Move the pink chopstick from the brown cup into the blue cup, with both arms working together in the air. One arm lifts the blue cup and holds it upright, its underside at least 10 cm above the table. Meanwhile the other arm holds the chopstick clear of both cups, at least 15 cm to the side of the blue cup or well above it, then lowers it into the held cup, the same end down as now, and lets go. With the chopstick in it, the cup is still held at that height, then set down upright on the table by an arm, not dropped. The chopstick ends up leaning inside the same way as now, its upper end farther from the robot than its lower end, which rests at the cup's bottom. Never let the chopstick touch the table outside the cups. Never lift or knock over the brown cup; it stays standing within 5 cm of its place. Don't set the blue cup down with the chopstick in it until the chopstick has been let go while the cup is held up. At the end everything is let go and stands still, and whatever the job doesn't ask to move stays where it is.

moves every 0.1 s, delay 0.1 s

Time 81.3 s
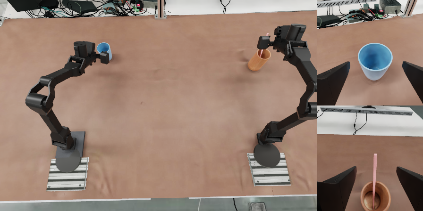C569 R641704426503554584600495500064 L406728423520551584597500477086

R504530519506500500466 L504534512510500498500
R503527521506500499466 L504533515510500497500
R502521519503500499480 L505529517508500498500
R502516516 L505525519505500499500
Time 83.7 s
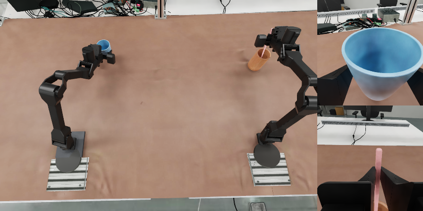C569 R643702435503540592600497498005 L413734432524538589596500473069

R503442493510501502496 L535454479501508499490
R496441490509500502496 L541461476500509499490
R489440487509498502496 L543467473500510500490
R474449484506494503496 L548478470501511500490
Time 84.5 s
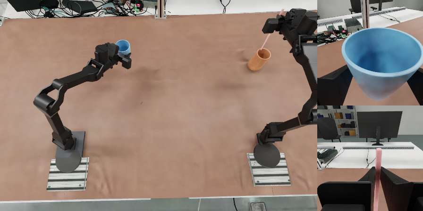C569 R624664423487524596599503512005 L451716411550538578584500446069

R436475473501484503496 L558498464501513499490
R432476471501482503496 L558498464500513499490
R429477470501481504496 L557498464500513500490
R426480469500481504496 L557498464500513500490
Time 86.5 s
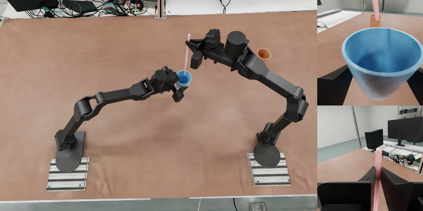C569 R521653377417515553555514582005 L525717368582538543546501411069

L500497499
L500498500
hold
hold
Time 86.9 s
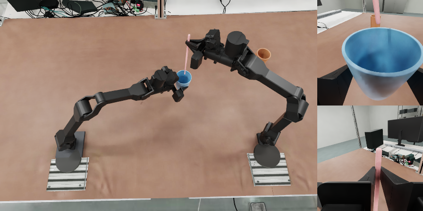C569 R521653377417515553555514582005 L525716368582537543546501411069

hold
R500516504497500500496
R499533507493500500496
R499542508491501500496
R499543507491501500496
R500539506491501500496
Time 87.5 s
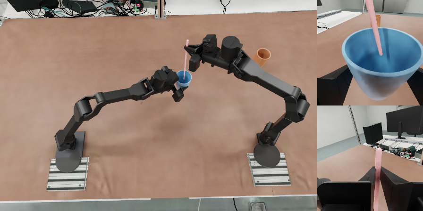C569 R521668379417521552556523580005 L525716368582537543546501411069

R500537506492501500496
R499534506493501500496
R499531505494501500496 L500498501
R499520503495501500496
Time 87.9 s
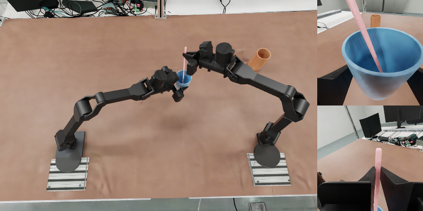C569 R521682381418527551557531576005 L525716368582537543546501411069

R500514502497501499496
R500506501499500500540
R500503501500500500540
R500500500500500500534
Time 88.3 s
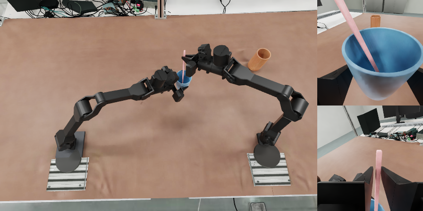C569 R521685382419528551558533575033 L525716368582537543546501411069

R500500500500500500513
hold
hold
hold
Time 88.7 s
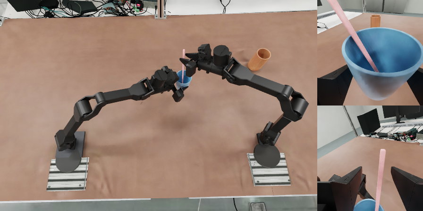C569 R521685382419528551558533575046 L525716368582537543546501411069

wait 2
R511497493
R523494485
R530493479500501500500
R532491478500502500500
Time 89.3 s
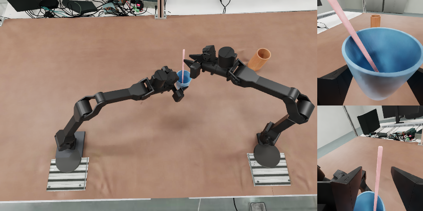C569 R528683377419528551558533574046 L525716368582537543546501411069

R531492478500503500500
R530493481500503500500
R523495485
R516497489500501500500
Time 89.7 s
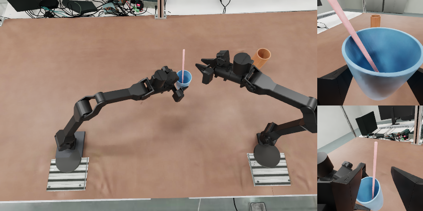C569 R540680369421528554561532572046 L525716368582537543546501411069

R507499495
R502500498
hold
hold
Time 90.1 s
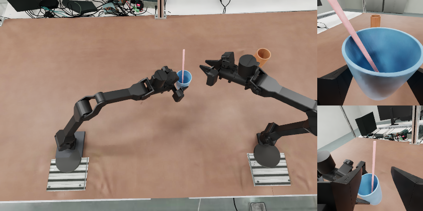C569 R542679368421528555561533572046 L525716368582537543546501411069

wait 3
L500515500
L500531500
L499542500
L499543500
L500537500
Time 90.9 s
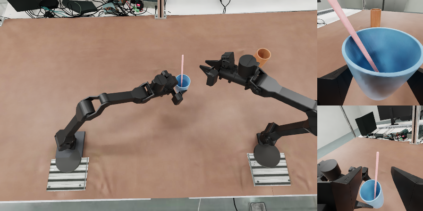C569 R542679368421528555561533572046 L525730368582537543546501411069

L500536500
L500532500
L499528501
L500520500
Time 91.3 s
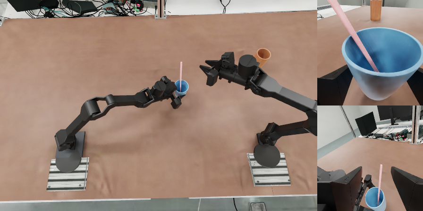C569 R542679368421528555561533572046 L525743368582537543546501411069

L500514500
L500506500500501500518
L500501500500501500518
L500499500500500500517
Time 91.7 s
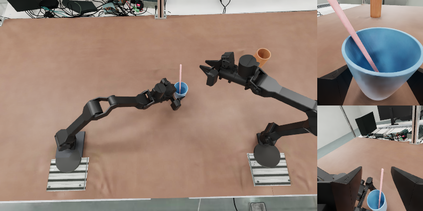C569 R542679368421528555561533572046 L525746368583537542546500411086

hold
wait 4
L486499494
L472497488
L464494483
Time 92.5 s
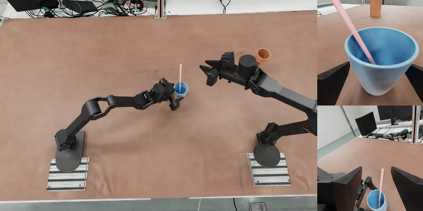C569 R542679368421528555561533572046 L519745365583537542546500411086

L462490483
L466483484
L469482486
L478484490
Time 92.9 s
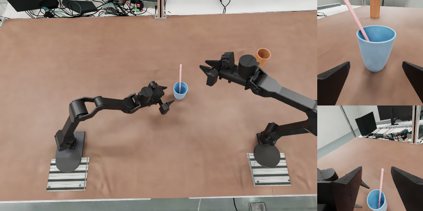C569 R542679368421528555561533572046 L506738359583537542546500411086

L485488492
L493494497
L497500499
L499502499
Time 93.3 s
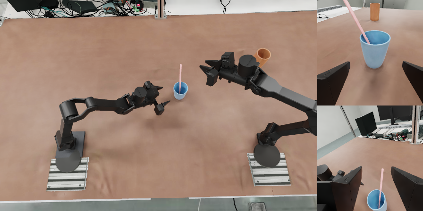C569 R542679368421528555561533572046 L502735357583537543546500411086

hold
hold
hold
hold
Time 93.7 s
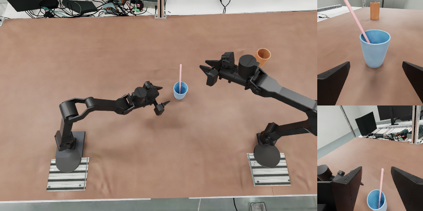C569 R542679368421528555561533572046 L502735357583537542546500411086

hold
hold
hold
hold
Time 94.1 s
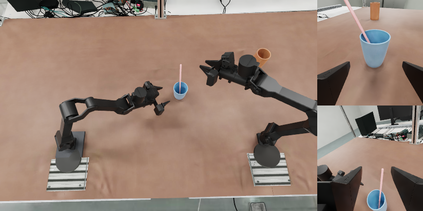C569 R542679368421528555561533572046 L502735357583537542546500411086

hold
hold
hold
hold
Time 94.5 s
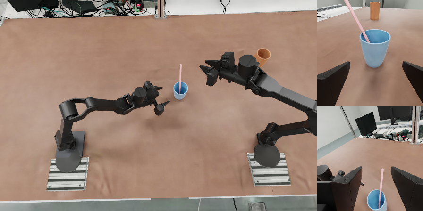C569 R542679368421528555561533572046 L502735357583537542546500411086

hold
hold
hold
hold
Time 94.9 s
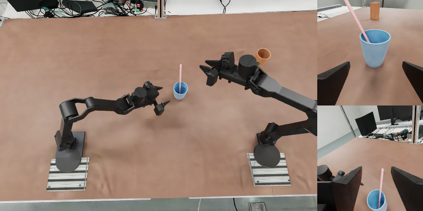C569 R542679368421528555561533572046 L502735357583537542546500411086

done
